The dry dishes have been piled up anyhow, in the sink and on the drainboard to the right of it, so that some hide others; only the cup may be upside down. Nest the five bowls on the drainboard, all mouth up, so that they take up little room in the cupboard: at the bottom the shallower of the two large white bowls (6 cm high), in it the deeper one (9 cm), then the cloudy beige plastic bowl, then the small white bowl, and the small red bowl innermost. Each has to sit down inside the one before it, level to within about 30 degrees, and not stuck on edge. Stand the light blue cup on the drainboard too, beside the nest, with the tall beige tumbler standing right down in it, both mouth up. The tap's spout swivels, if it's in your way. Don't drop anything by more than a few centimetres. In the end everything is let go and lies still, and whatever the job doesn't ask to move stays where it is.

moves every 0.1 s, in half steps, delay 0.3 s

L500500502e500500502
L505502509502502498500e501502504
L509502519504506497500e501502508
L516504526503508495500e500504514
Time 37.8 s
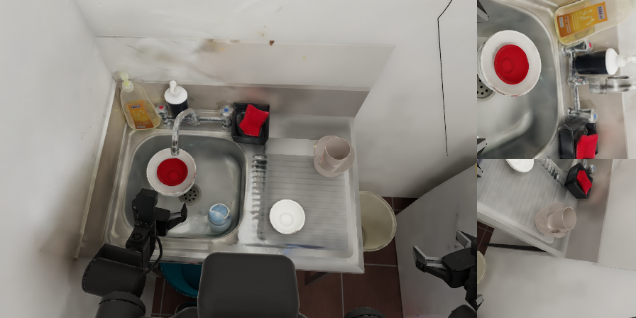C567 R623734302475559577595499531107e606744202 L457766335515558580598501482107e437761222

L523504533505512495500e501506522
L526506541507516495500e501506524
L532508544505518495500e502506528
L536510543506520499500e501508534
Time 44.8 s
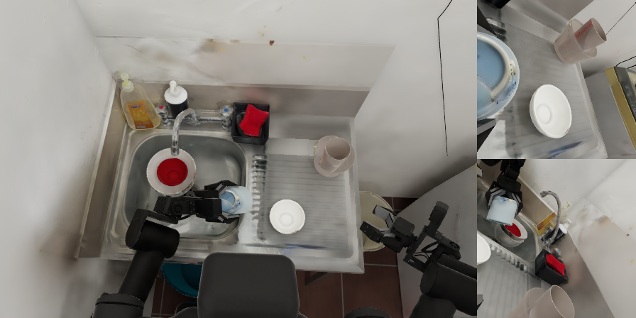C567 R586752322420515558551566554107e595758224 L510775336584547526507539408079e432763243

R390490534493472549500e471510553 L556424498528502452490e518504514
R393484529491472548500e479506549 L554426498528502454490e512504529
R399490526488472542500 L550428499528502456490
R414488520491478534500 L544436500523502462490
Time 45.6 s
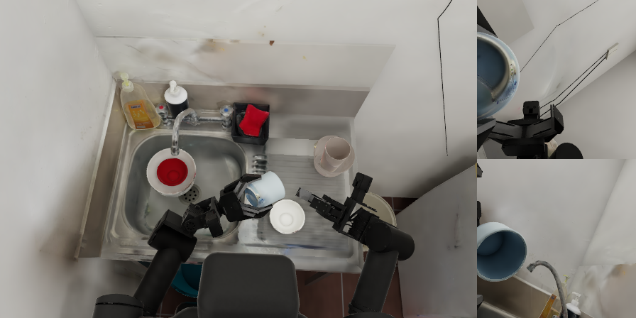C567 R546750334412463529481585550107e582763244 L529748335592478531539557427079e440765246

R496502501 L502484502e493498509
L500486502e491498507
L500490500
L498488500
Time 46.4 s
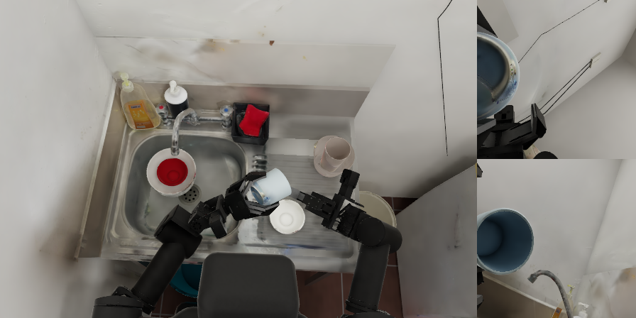C567 R541749335413458526473584547107e582763246 L532744335590469529542557430079e438764251

hold
hold
hold
R484492504494496503500
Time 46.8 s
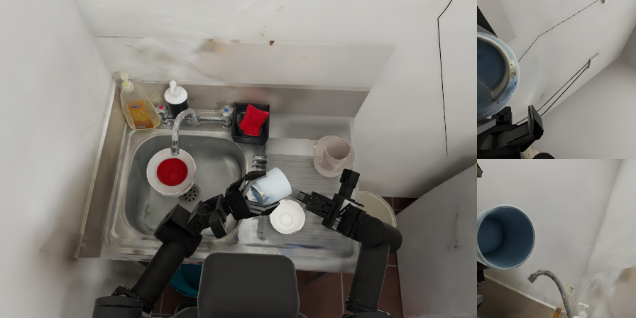C567 R541749335413458526473584547107e581763247 L532743335590468529543558430079e438764252

R471486506488492504500
R453474513492494503500
R446468518e472502518
R454470515e487500510
R467486509
R482494504498500500460
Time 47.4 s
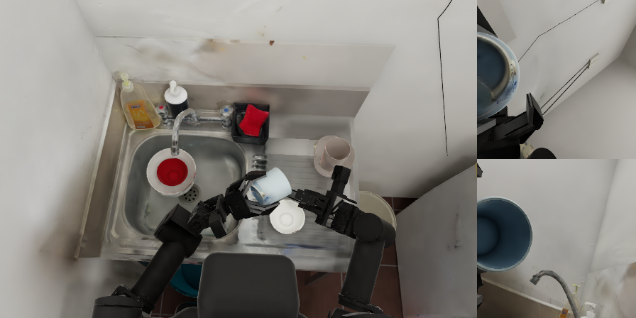C567 R534746336413458525471586541107e577763250 L532743335590468529543558430079e438764252

R492496501498500500460
R500498500500500500460e508500499
R500498500500500500460e510500499
R500498498500500500460
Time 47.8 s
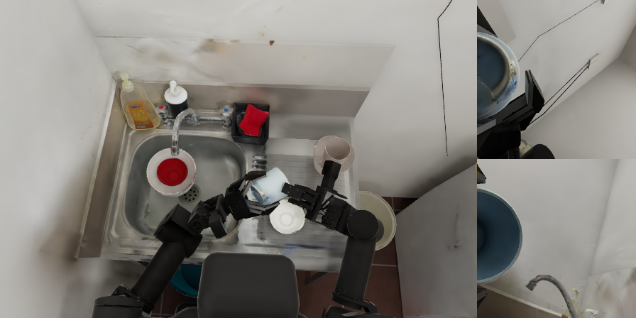C567 R528743338413458525470586541090e574763251 L532743335590468529543558430079e438764252

R500500498500500502460
R500500500500500502460
hold
hold
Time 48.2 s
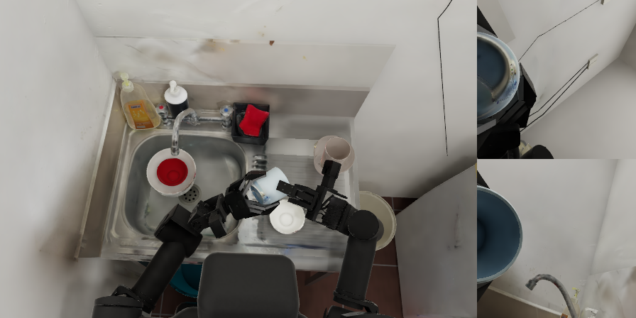C567 R528743338412459525471587541079e575763251 L532743335590468529543558430079e438764252

hold
hold
L500500500500500500525
L500500500500500500525
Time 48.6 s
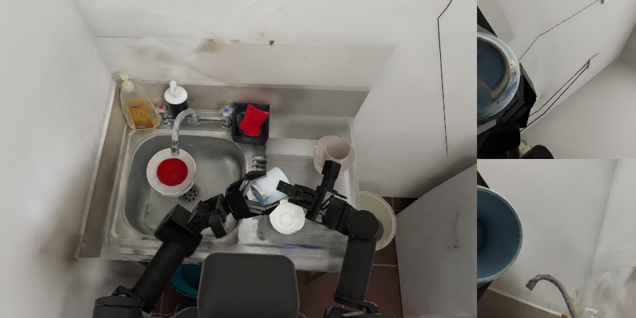C567 R528743338413458525470586541079e575763251 L532743335590468529543558430079e438764252

L500500500500500502522
L500500500500500502507
hold
hold
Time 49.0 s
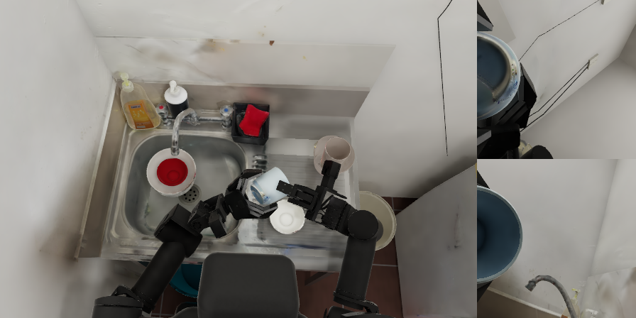C567 R528743338413458525470586541079e575763251 L532742335590468529543558430099e438764252

hold
L483508494
L466512489
R508494499509498489490 L439526484500500500493
R516490496517498477490e575486504 L425534482500500500493e439484484
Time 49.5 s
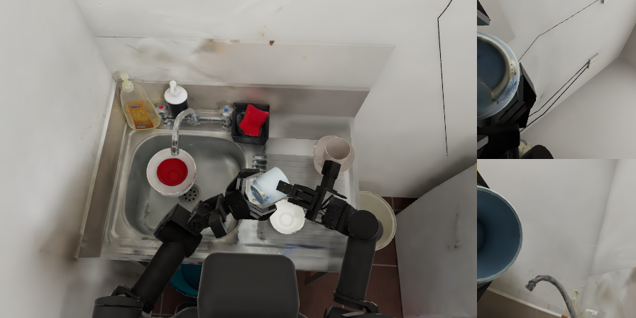C567 R528743338413458525470586541079e576763251 L532743335590468529542558430103e437764251

R528482496530496466490e606474509 L441548496498498502465e457488498
R533490491532492457490 L467552507498500502469
R543488492536494455490 L482542513498500500460
R550490493538494454490 L486532516500500500474
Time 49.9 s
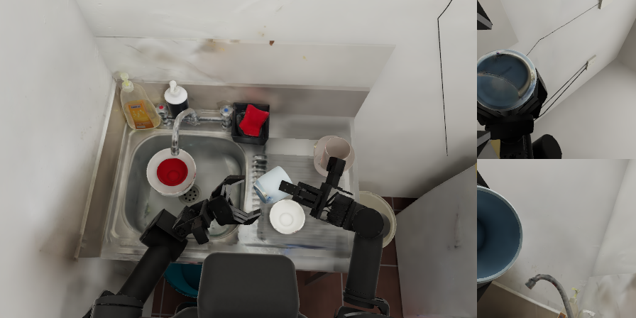C567 R530741338409465521478585548079e584761252 L520747332590468529543558431093e431762249

R555496492538494454490e600442504 L493520511500500500476
R559500492536494455490 L497514508500500500487
R500500500500500500490 L500500500500500500494
R500500500500500500490 L500500500500500500500
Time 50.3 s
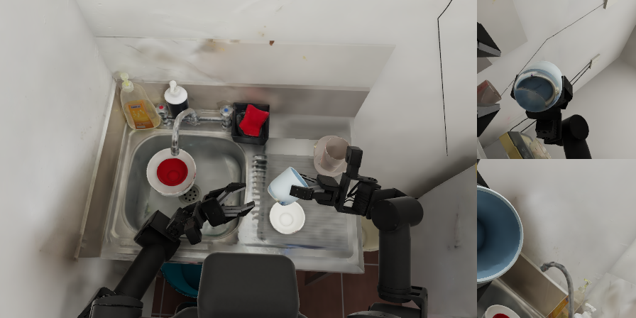C567 R540740336401491511501574568079e602754254 L516754334590468529543558431048e429762251

R506506497507498493490 L501498496
R516498502507500491490 L505490495
L504494497
hold
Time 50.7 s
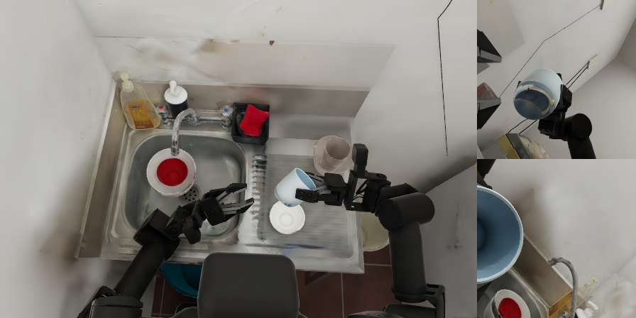C567 R543741336400500510507567574079e609750254 L516753334590467528543559431039e429762252

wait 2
R510504499505500493490
R518510498509500489490
R536520495515500480490
R549532491522498471490
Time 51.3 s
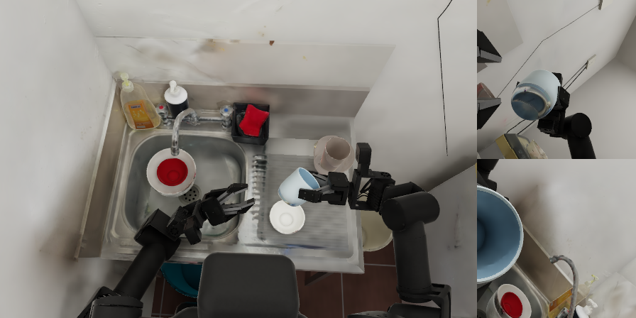C567 R545741336400503509509566575079e612748253 L516752333590467528543559431039e429762251

R563542489527498462490
R569550488530498457490
R573560488530498455490
R573568486530498455490
